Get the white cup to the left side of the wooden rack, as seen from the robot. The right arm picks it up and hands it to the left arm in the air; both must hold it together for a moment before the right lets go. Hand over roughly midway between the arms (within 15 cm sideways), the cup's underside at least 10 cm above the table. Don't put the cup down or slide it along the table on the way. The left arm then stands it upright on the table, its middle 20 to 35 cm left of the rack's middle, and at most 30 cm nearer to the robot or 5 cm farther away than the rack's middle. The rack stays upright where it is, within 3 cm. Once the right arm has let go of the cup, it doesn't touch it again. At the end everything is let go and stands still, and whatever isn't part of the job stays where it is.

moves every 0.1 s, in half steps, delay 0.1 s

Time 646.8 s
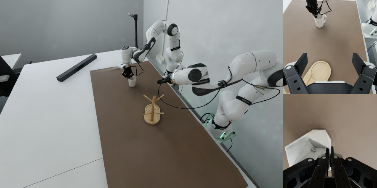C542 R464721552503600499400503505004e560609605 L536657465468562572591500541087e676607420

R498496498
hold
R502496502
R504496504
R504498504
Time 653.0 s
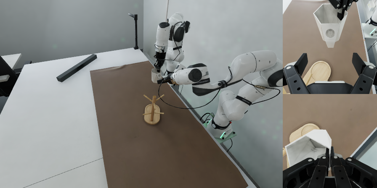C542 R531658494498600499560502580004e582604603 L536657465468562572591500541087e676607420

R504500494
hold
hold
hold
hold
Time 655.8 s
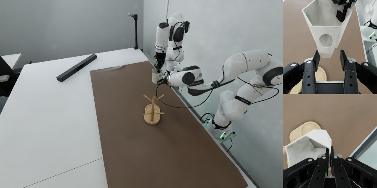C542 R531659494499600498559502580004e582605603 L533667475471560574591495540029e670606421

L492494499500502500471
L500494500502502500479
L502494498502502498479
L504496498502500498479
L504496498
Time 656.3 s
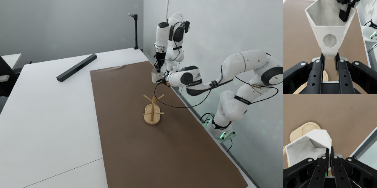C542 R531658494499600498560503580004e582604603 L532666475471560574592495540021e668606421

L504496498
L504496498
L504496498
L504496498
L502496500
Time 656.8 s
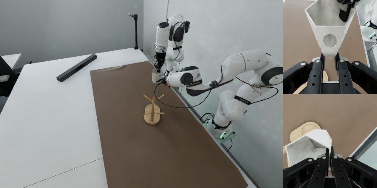C542 R531658494499600498559503580004e582604603 L532666475471560575592495540021e669606421

L502496500
L502496500
L502496500
L502496500
L502496500
L502496500
L502496500
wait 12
R500504500502500500536
R500504500502500500536
R500504500502500500536
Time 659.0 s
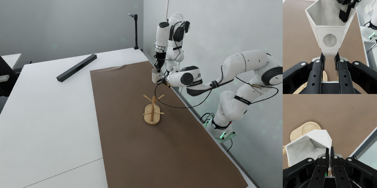C542 R532658494499600497559503581011e582605603 L532665475471560575591494540021e669606421

R492500503502502500522 L502508498
R485496507500502500510 L502518496
R485494507 L500520496
R488494505 L500520496
R494494504 L500518496
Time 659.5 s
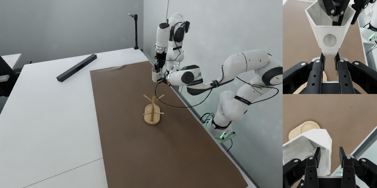C542 R532659494499600498559502581040e582605603 L532664475471559575591494541021e670606421

R498494502 L498512496
R500494500 L496508496
R500494500 L494504496
R500496500 L494502498
R500480500 L494502498
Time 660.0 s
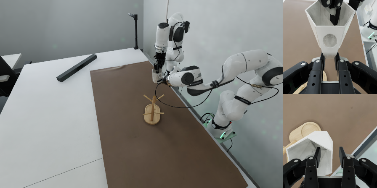C542 R531659494499600498559502580040e582605603 L533666475471560575592494540021e670606421

R500464502 L494502500
R497442508 L494500500
R495430514 L494500500
R488428523 L506498494
R481432533 L519496489
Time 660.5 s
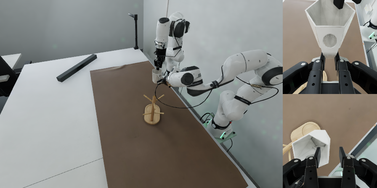C542 R531649496499600498559502581040e582605603 L533666474471560575592494540021e670606421

R477444544500500502515 L544496475
R472452556500500502515 L571496463
R473468560500500502526 L596496451
R477478562500500500514 L613494442
R484484559500500500511 L619492441498502504490
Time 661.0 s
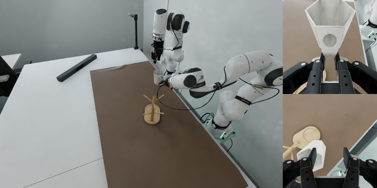C542 R526641504499600499559502581061e582604604 L537667470471560575591493540021e674607421

R488494557498500500513 L619494439
R492500558498500500513 L615498438
R494508560498502498512 L609500438
R496512556498502498508 L605504436
R498514550498502498508 L601506433
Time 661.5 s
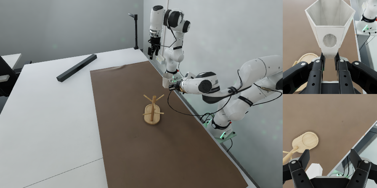C542 R520638514498600499559502581081e585604608 L554666456471560575592494540021e692613420

R501514544496500500507 L597506433498500504490
R506512533 L593508431
R510512523 L591510431
R511510513 L587512432
R510510507 L583516432
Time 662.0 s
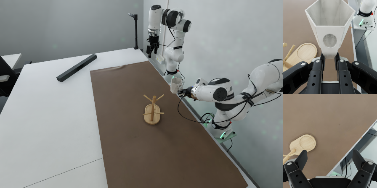C542 R519638519498600500559501581088e587603610 L567668442471560575592495540021e703619422

R508510505 L579518430496500504490
R508510503 L576520429
R508510507 L572524429
R506508506 L569528431
R504506504 L565530431
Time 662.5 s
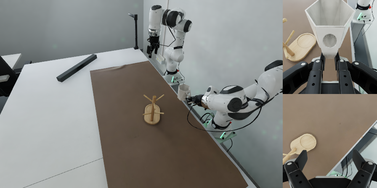C542 R520639519498600498559503581088e589603612 L578672426470560574592496540021e708623424

R502504502 L559536432
L555538432
R498500496 L549542432498502502490
R498500496 L543550433
R498498496 L535558432496502500490
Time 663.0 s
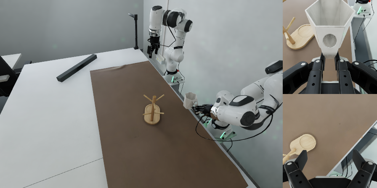C542 R521640520498600498559503581088e591603613 L586679412468560574591499540021e709624424

R498498496 L531564432
R498498496 L523572434
R498498496 L517578433
R498498496 L511580433496500498490
R498498496 L503586436
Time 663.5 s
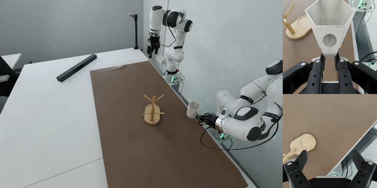C542 R521640520498600498559503581088e591603613 L591692401468559574591500540021e705621420

R498498496 L496590444494502498490
R498498496 L492592449494504498490
R498498496 L487594459494504496490
R498498496 L485598463494504496490
R498498496 L484594467494504496490
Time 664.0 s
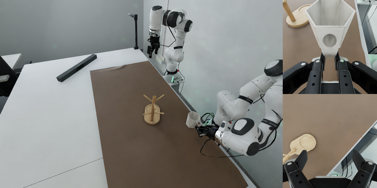C542 R521640520498600498559503581088e591603613 L590706393466559573591501541021e696616414

R498500496 L488570475496504496490
R498500496 L485558481
L483548487
L479544488
L481536493
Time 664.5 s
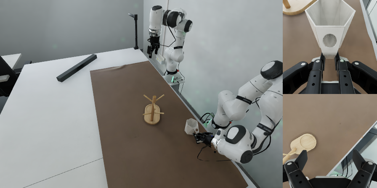C542 R520640519498600497559503581088e590603612 L589721389469561573592500539021e685613407

L484530495
L486524495
R502500504 L486522497
R502500504 L486520497
R502500504 L486514499
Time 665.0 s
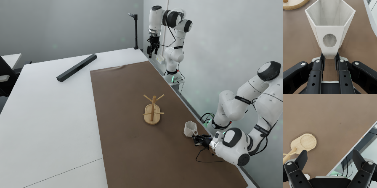C542 R520640519498600497559503581088e590603612 L589725389469561573592500539021e680611405

R502500504 L488514499
L488514499
L488510499
L486510501
L486508501
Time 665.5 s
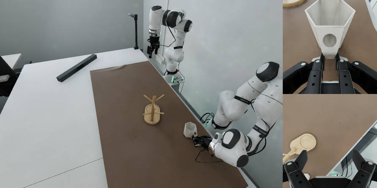C542 R520640519499600498559503581088e590603612 L589728389469561573592500539021e677611404

L486506501
L488504501
L488502499
L488500499
L490500499
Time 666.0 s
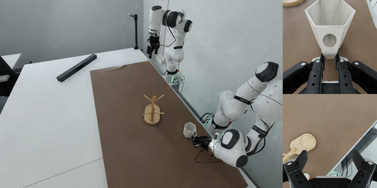C542 R520640519499600498559503581088e590603612 L588729389469561573592500539021e676611403

L494500500
hold
hold
hold
hold
